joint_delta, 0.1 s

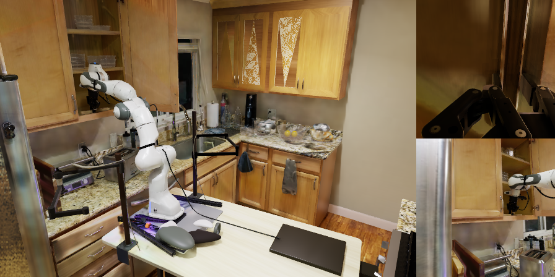R joints -15 25 0 -53 2 96 -97, 712 -182 525, 28 -4 -96, -95 15 -28, 27. Camera -994 1187 959, 46 -83 -31, -88 -48 0

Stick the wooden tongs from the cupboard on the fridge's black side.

R498506501522502488499473
